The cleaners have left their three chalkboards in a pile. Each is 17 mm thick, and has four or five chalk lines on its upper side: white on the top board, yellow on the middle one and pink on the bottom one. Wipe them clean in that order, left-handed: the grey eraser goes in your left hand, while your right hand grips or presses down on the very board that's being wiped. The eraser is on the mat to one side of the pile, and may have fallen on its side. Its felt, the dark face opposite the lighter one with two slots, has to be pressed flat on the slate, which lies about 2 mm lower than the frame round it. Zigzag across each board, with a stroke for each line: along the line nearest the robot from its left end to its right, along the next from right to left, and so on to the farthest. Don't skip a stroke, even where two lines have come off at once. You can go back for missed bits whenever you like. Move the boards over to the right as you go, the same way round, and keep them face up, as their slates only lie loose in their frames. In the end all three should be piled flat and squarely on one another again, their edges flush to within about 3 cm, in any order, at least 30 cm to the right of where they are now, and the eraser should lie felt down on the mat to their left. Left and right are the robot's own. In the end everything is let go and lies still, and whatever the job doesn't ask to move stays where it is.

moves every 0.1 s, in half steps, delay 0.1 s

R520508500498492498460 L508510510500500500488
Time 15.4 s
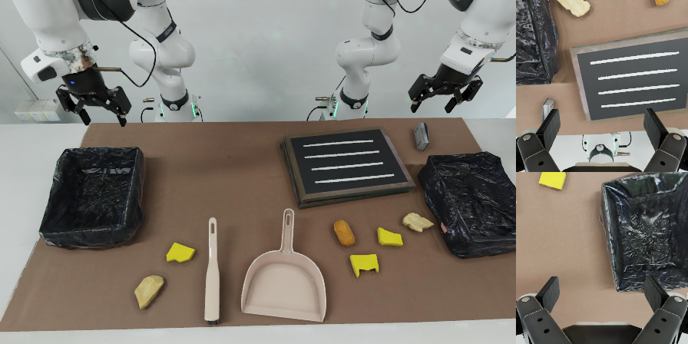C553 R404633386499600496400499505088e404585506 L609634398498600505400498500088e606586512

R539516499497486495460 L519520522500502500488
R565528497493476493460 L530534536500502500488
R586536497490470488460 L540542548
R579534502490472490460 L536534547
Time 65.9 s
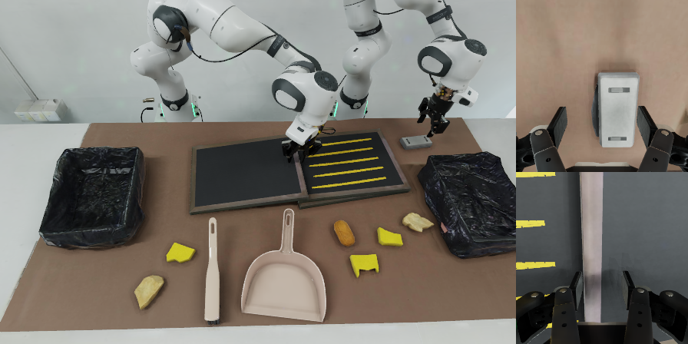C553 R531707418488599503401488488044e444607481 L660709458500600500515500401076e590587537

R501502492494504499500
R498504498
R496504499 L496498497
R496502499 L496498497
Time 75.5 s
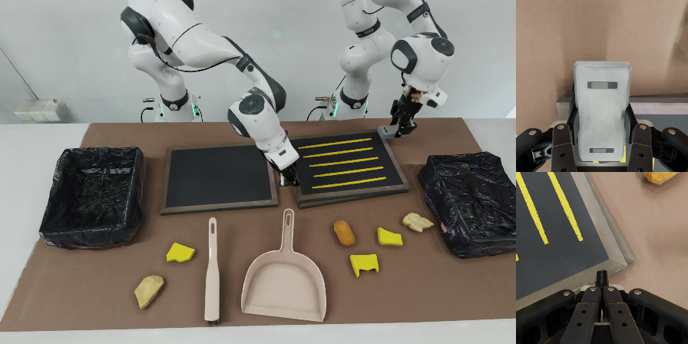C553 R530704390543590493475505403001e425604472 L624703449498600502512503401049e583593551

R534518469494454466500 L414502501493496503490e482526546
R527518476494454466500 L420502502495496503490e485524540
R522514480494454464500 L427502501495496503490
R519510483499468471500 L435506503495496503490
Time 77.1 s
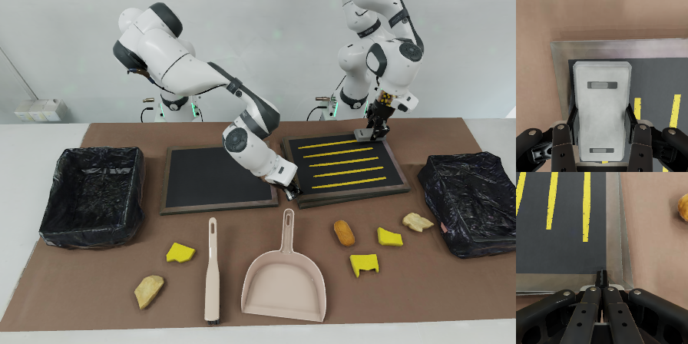C553 R534712387557582507514499401001e418615458 L605708450497600502510502401049e581596556

R511510486502502488500 L493520493495496503490
R511510486504504489500 L491516492495496503490
R511510486504504489500 L492514490495496503490
R511510486504504489500 L489514492495496503490
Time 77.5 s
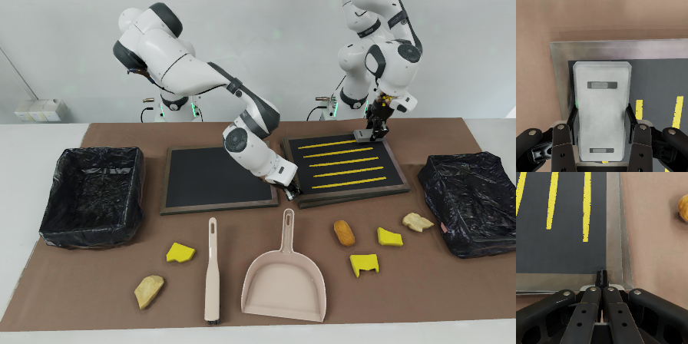C553 R534712387557582507514499401001e418615458 L605709450498600502510502401049e580596556

R511510486504504489500 L491514492495496503490
R511510486504504489500 L491514492495496503490
R509510485502504490500 L493512495
R508510487502502490500 L494508497
R506510491501502492500 L496504497
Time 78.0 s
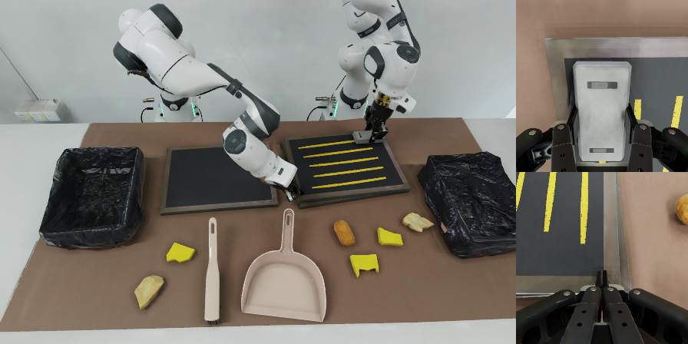C553 R535712386559581507513500401000e418616458 L604710449497600500512500401049e580596556

R503510494 L496502497
R501510496
R500512498
R498512500
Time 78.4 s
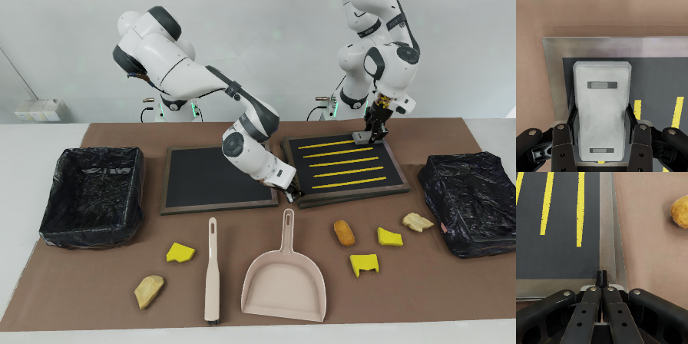C553 R535712386561579507512500401000e417617457 L604711449496600500512500401049e581595556

R498512500
R498512500
R498512500
R498512500
R498512500
R498512500
R498512500
R498512500
R498512500
R498512500 L494504499
R498512500 L488510498
R498512500 L474514495
R498512500 L462518495
R498512500 L440516493
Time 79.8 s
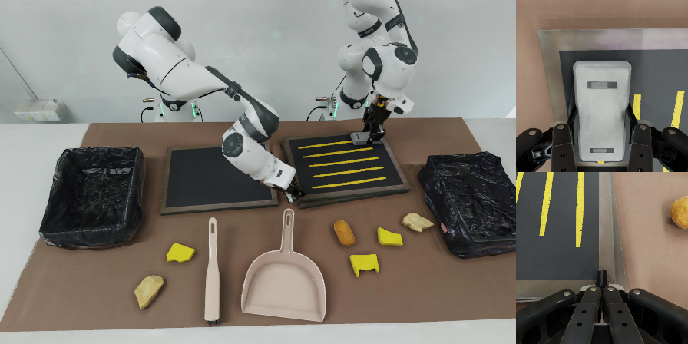C553 R536712385561579507512500401000e417617457 L601712448496600499512499401049e581595555

R498512500 L422512492
R498512500 L438508493
R498512500 L432506492
R498512500 L427506489
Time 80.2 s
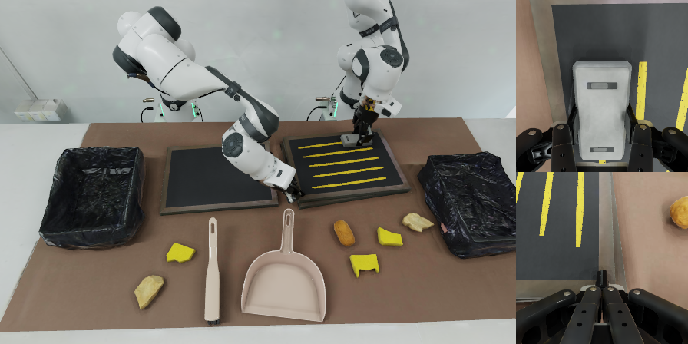C553 R536712385561579507512500401000e417617457 L592712447497600499511499401049e582595555

R498512500 L413508487
R498512500 L427508489e494492477
R498512500 L423508488e493492472
R498512500 L421508486
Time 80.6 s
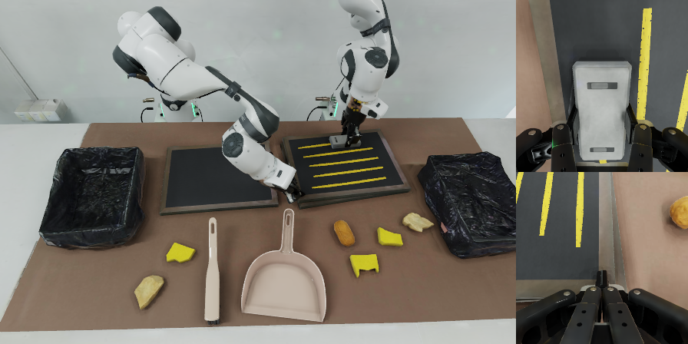C553 R536712385561579507512500401000e417617457 L579713445497600498511499401049e582594554

R498512500 L413508485
R498512500 L429508485
R498512500 L427508485
R498512500 L424508484504496501490
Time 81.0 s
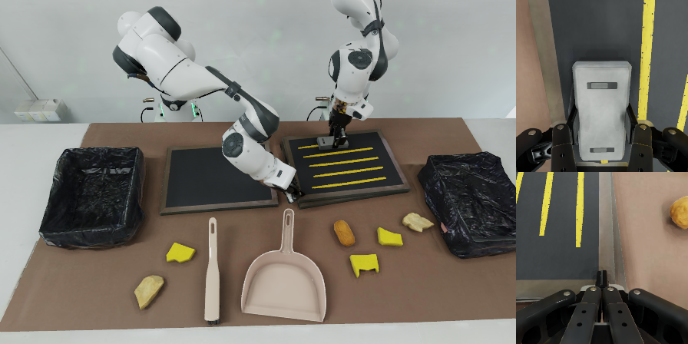C553 R536712385561579507512500401000e417617457 L568713444497600498511498401049e581594552

R498512500 L414506483
R498512500 L431506486504496499490
R498512500 L432506482505498497490
R498512500 L431506480505498495490
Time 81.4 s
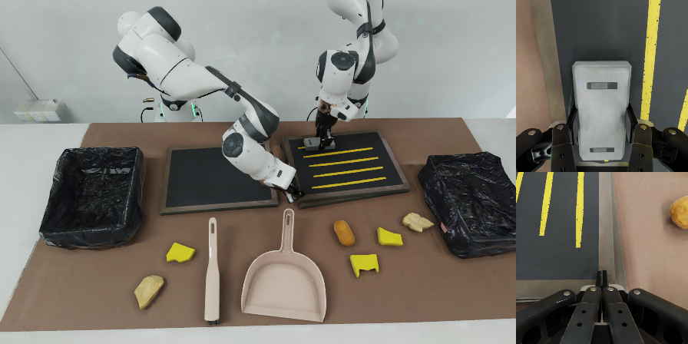C553 R536712385561579507512500401000e417617457 L555713443497600498512498401049e580593548

R498512500 L423506476505498495490
R498512500 L439506479505500495490
R498512500 L465498455505500495490
R498512500 L492492432505500493490
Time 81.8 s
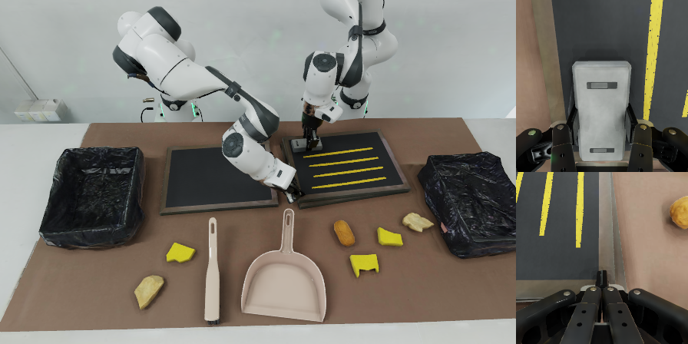C553 R536712385561579507512500401000e417617457 L543713441499600498512499401049e579592542

R498512502 L524494421505498493490
R497512504 L547500421505498495490
R497512504 L572504452
R497512504 L586508483
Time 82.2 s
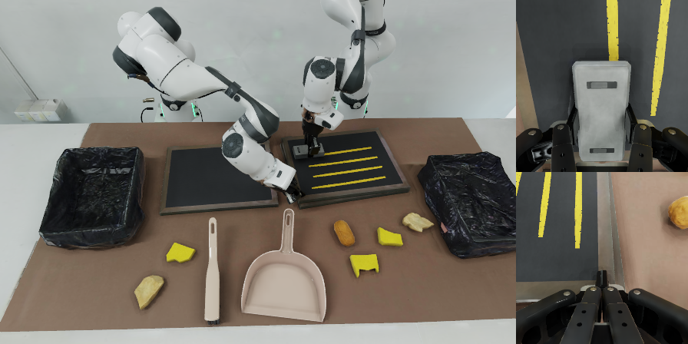C553 R536712385562578507512500401000e417617456 L546712431502600499513499401049e579590533

R497512504 L599508503
R497512504 L611506516501504494490
R497512504 L614502520499504494490
R497512504 L621500526497502493490
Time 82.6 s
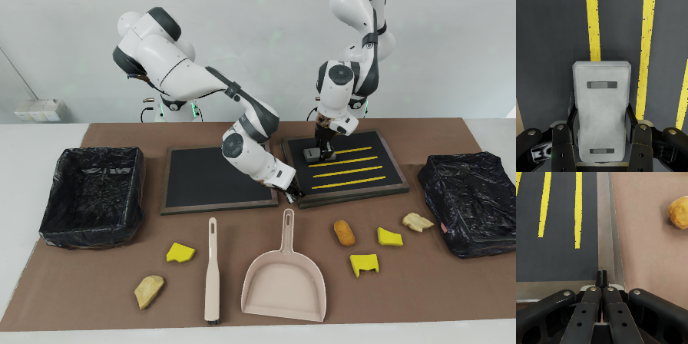C553 R536712385562578507512500401000e417617456 L556713429500600502513502401049e581589530

R497512504 L629500531497502493490
R497512504 L630498533497502491490
R497512504 L630498535497500493490
R497512504 L626496536
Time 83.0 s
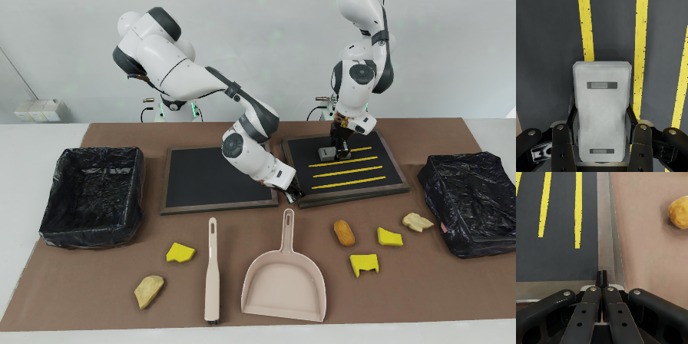C553 R536712385562578507512500401000e417617456 L573713431500600502513502401049e582589534

R497512504 L622496536496500497490
R497512504 L620496535
R497512504 L618496535498502500490
R497512504 L616496535
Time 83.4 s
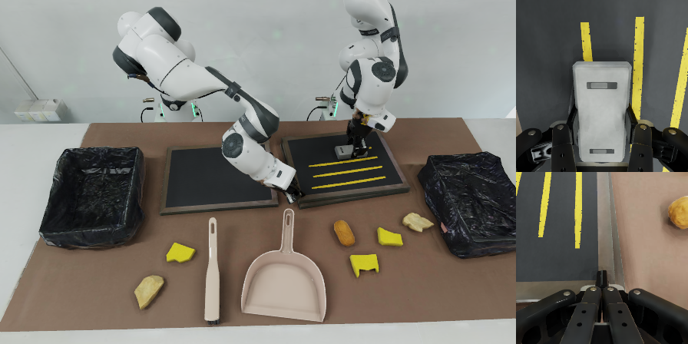C553 R536712385562578507512500401000e417617456 L586713433499600501514501401049e582590537

R497512504 L601494502498502500490
R497512504 L588494471498502500490
R497512504 L565494465
R497512504 L530500446500504500490
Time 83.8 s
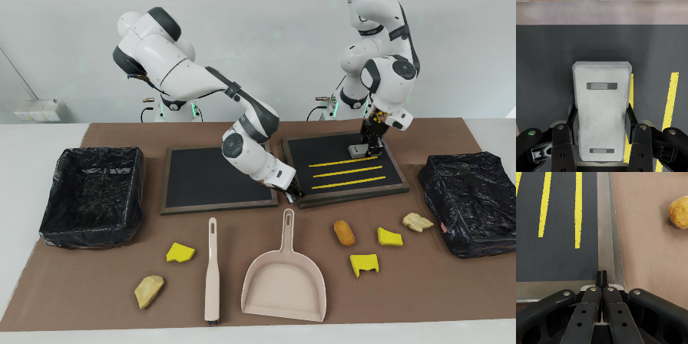C553 R536712385562578507512500401000e417617456 L600712432497600499514499401049e583589535

R497512504 L500506431
R497512504 L494510442
R497512504 L471512458
R497512504 L454512476
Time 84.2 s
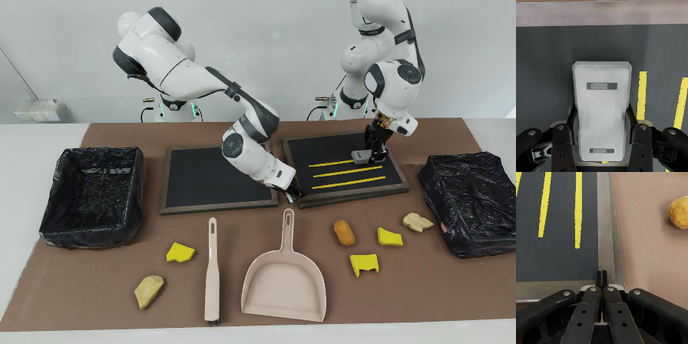C553 R536712385562578507512500401000e417617456 L597712424495600498512499401049e585588529

R497512504 L436508485
R497512504 L425506489
R497512504 L422506492
R497512504 L421508490
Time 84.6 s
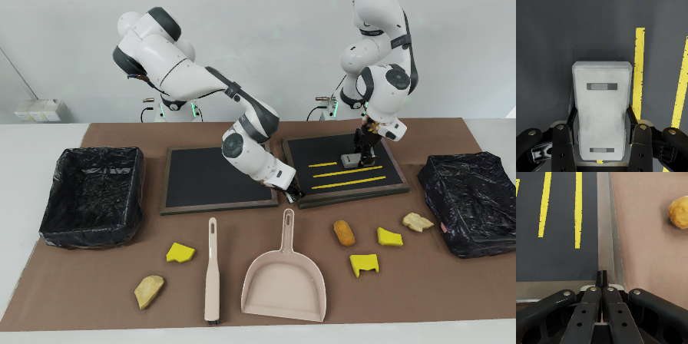C553 R536712385562578507512500401000e417617456 L587713422495600499512499401049e586587526

R497512504 L419508488
R497512504 L424508484
R497512504 L422508484
R497512504 L418508483
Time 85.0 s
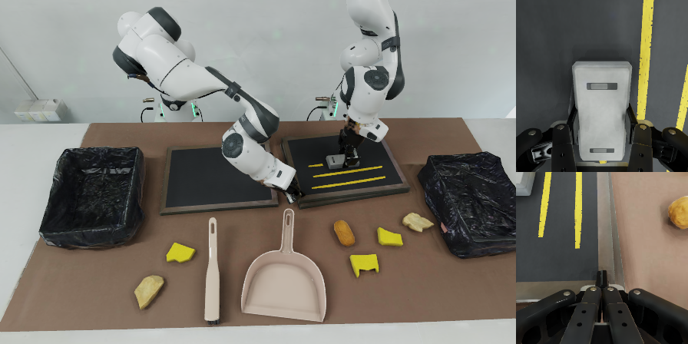C553 R536712385562578507512500401000e417617456 L573713421496600498512499401049e586588525

R497512504 L422508484503500496490
R497512504 L420508482503500494490
R497512504 L418506481503500494490
R497512504 L422506480
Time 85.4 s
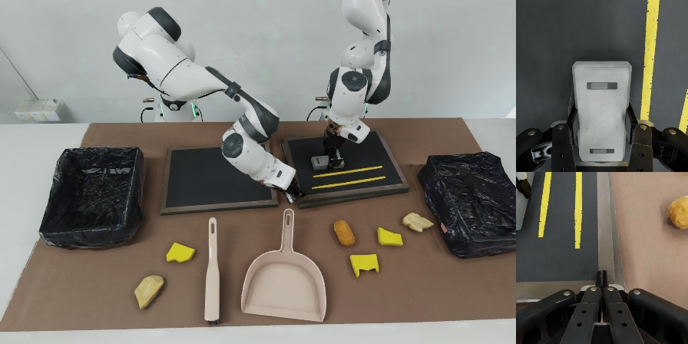C553 R536712385562578507512500401000e417617456 L559713420499600498512498401049e587587520

R497512504 L447500454505498497490
R497512504 L472494428505498495490
R497512504 L515498417507498497490
R497512504 L545504421509498504490
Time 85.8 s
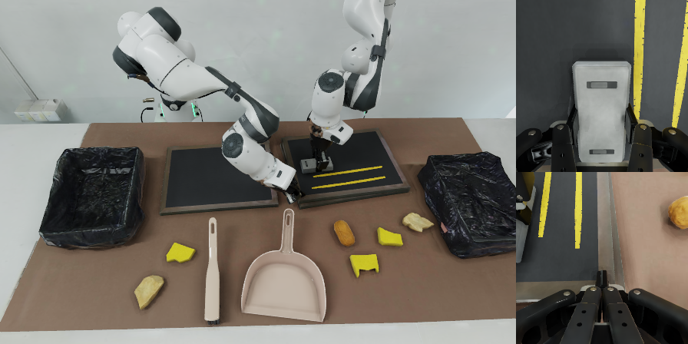C553 R536712385562578507512500401000e417617456 L550712415505600496512496401049e593587510

R497512504 L578510451511498506490
R497512504 L601512481508498501490
R497512504 L615506504505500495490
R497512504 L593500514501502492490
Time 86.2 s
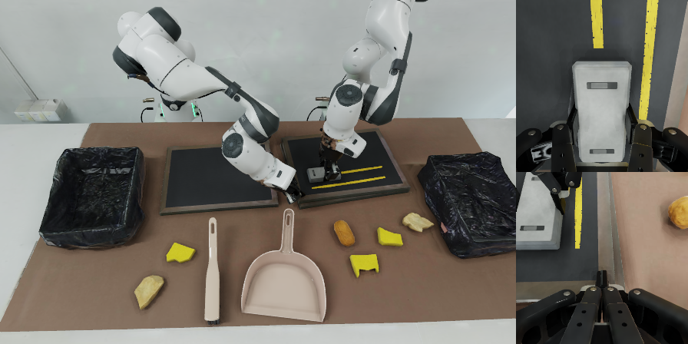C553 R536712385562578507512500401000e417617456 L557713406498600501514501401049e604589500

R497512504 L606502523499502486490
R497512504 L617502527497502483490
R497512504 L633502528497502483490
R497512504 L622502524497500485490
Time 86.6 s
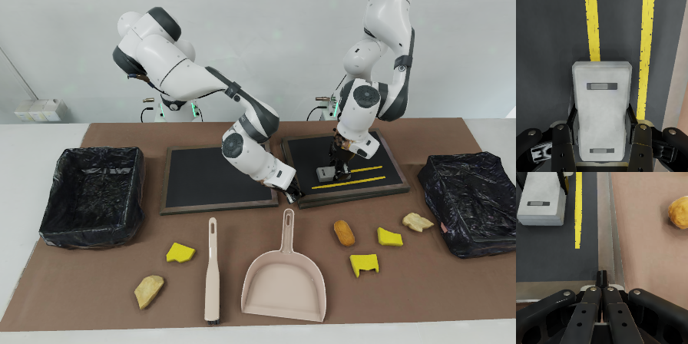C553 R536712385562578507512500401000e417617456 L566713407496600502513503401049e600588504

R497512504 L624502524496500487490
R497512504 L621500526496500489490
R497512504 L627500529497502493490
R497512504 L609498527497502493490
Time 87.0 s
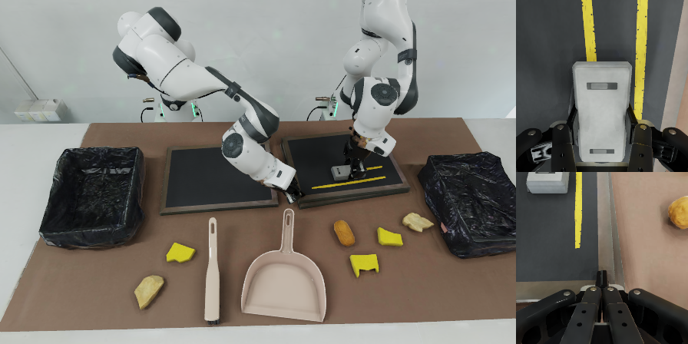C553 R536712385562578507512500401000e417617456 L581713409498600501513502401049e595587510

R497512504 L609498529497500493490
R497512504 L606498531497500493490
R497512504 L614498534499502494490
R497512504 L598498532499502494490
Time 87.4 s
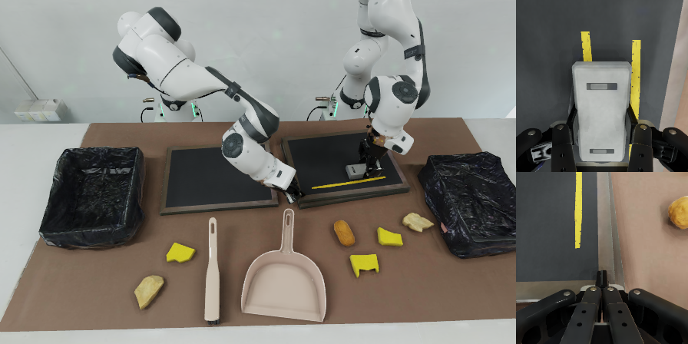C553 R536712385562578507512500401000e417617456 L593713410497600501513501401049e594587513

R497512504 L579496504499502496490
R497512504 L561494476498502498490
R497512504 L527498452
R497512504 L497504435500504502490
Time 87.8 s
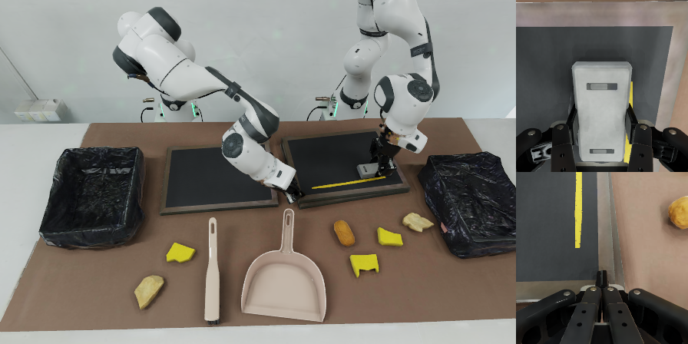C553 R536712385562578507512500401000e417617456 L602712410497600499514500401049e595587513

R497512504 L485508445
R497512504 L463512459
R497512504 L452512473
R497512504 L438510483
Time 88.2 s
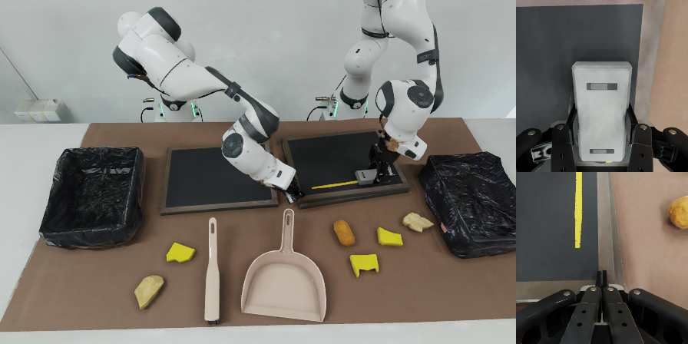C553 R536712385562578507512500401000e417617456 L596713403495600499512500401049e601587507

R497512504 L425506487
R497512504 L419508490
R497512504 L417508487
R497512504 L418508483
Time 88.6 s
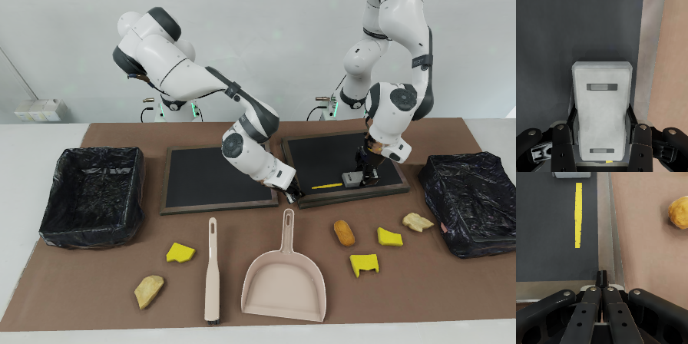C553 R536712385562578507512500401000e417617456 L582713401495600499512499401049e603588503

R497512504 L420510480
R497512504 L421510478502500498490
R497512504 L419508477503500496490
R497512504 L420508480505500497490
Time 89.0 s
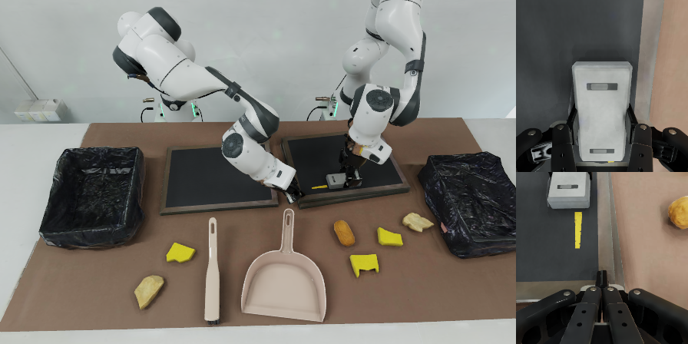C553 R536712385562578507512500401000e417617456 L568713399497600498512498401049e606589498

R497512504 L428508483505500495490
R497512504 L444508484505500495490e512524445
R497512504 L460508485505498495490
R497512504 L474508485505498493490
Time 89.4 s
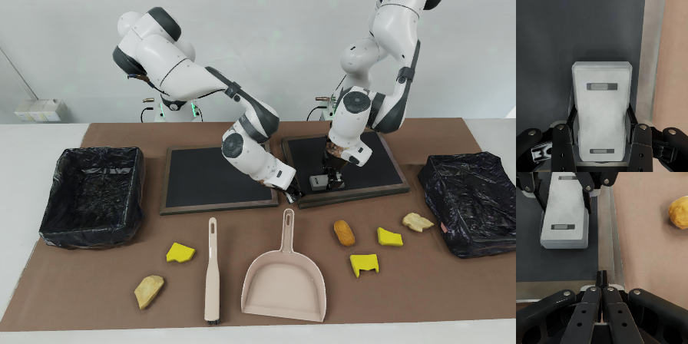C553 R536712385562578507512500401000e417617456 L556713398496600498512499401049e608592492

R497512504 L484508487503498492490
R497512504 L490508488503500492490
R497512504 L498508487503500494490
R497512504 L502498488503500494490
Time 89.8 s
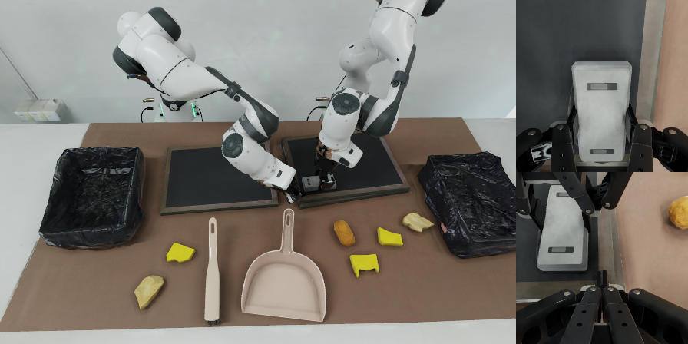C553 R536712385562578507512500401000e417617456 L550713397497600499513499401049e607593489

R497512504 L506486489503500494490
R497512504 L508488489501500492490
R497512504 L510490490501500494490
R497512504 L514494492501500494490
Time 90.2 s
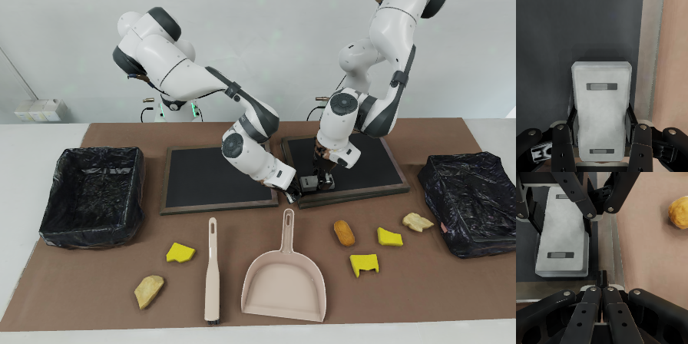C553 R536712385562578507512500401000e417617456 L548712396497600500512500401049e607594488

R497512504 L518498493501500494490
R497512504 L521500496501498494490
R497512504 L521500496501498494490
R497512504 L519500493501500494490
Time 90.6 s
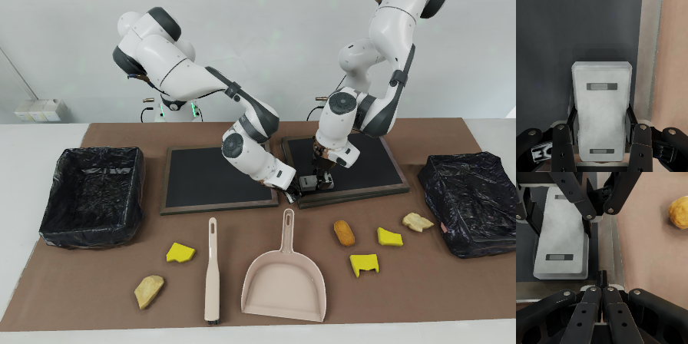C553 R536712385562578507512500401000e417617456 L548712396497600500512500401049e607594488

R497512504 L516500493
R497512504 L509500495
R497512504 L503502496
R497512504
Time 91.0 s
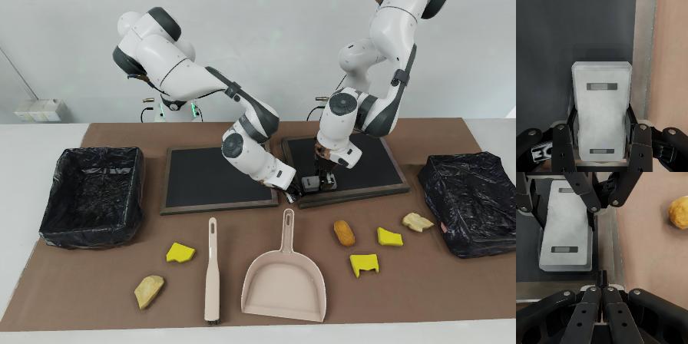C553 R536712385562578507512500401000e417617456 L550711396500600500512500401049e608594487

R497512504
R497512504
R497512504
R497512504
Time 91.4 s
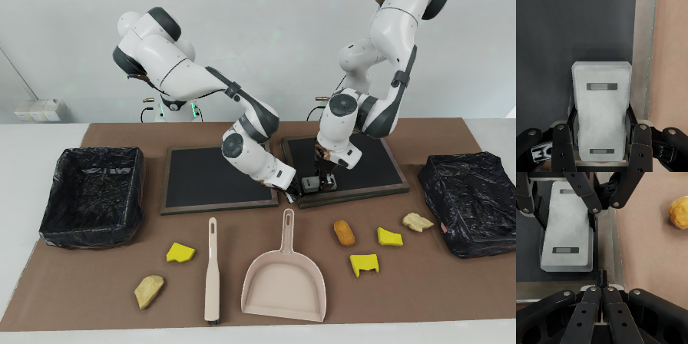C553 R536712385562578507512500401000e417617456 L550712395499600500512500401049e608594488

R497512504
R497498504 L511482508
R497486504 L522466512
R497472504 L542448524
R497458504 L560436537
R495454503 L560442539
R491442505 L576458552495502493490
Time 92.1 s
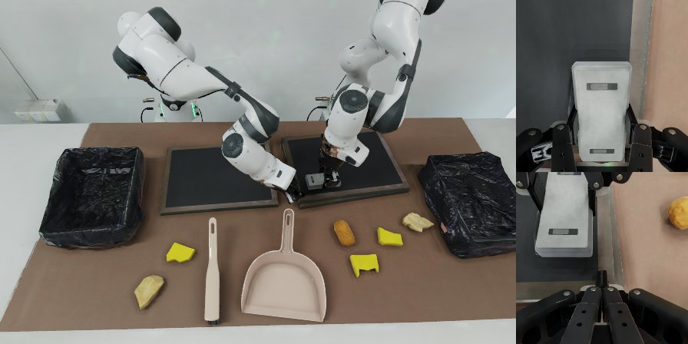C553 R536711385562578507512499401000e417617456 L555705396496600502513503401049e606592493

R484434507 L585474562495500491490
R478428510 L594486567495500493490
R463430516 L604492567495500493490
R450432520501498506500 L610492564493500493490
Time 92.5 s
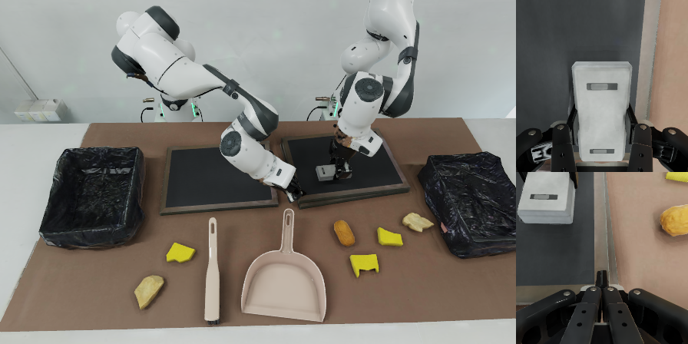C553 R536706383563577507512499401000e415616457 L565703403496600503513504401049e600588505

R439438524501498506500 L611492562493500493490
R446452529501498508500 L581492547493500495490
R437464534500498510500 L575492548493500495490
R430470538500498510500 L574492550494500497490
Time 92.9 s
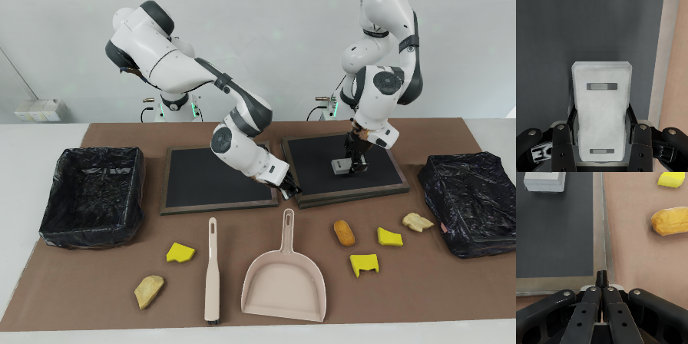C553 R531701382564576507512500401000e412614459 L577703409499600503513503401049e594587514

R422472541500498510500 L584492555494502499490
R432472539498498510500 L565492546494500499490
R426472540498498510500 L566490550492500499490
R422474541498498510500 L568488553492500499490
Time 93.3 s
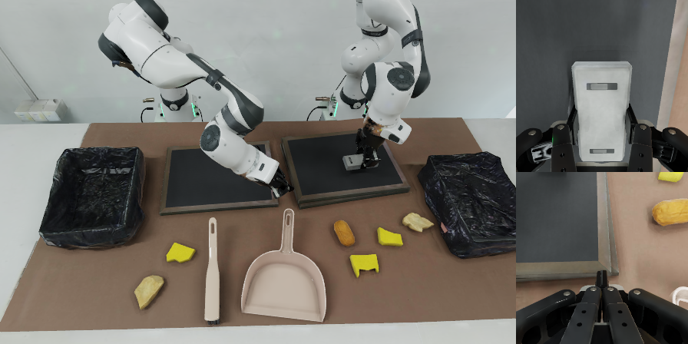C553 R525700383565576508512500401000e408610461 L588703413499600503513503401049e591586520

R411474541500498510500 L579488559494502499490
R424478539500498512500 L560488549494502499490
R422478541500500512500 L562488550492502501490
R419478543500500512500 L564488552492502501490
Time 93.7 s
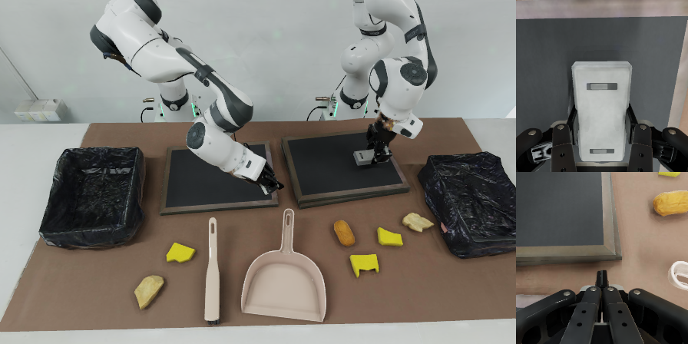C553 R516698384565575508512500401000e403607464 L598703419500600503513503401049e589587525

R413478543500498512500 L575488558492500501490
R426482542500498514500 L556488549492500501490
R422484541500500514500 L558488551494500501490
R419484543500500514500 L560488551494502501490
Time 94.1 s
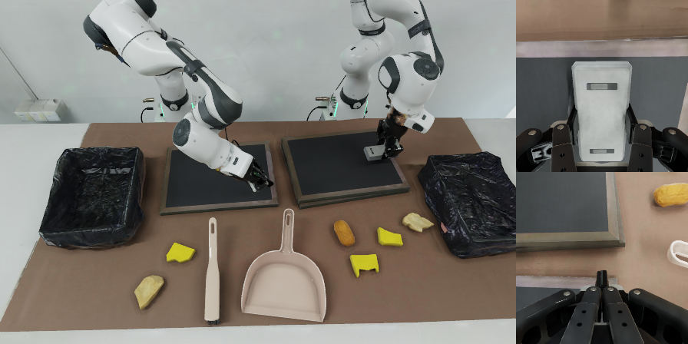C553 R508696386565575508512500401000e399603468 L608703424500600503513503401049e588587529

R411484543500500512500 L573488556494502501490
R424488541500500514500 L559490547492502501490
R422490541500500514500 L564490550492500501490
R421492543500498514500 L570490551492502499490
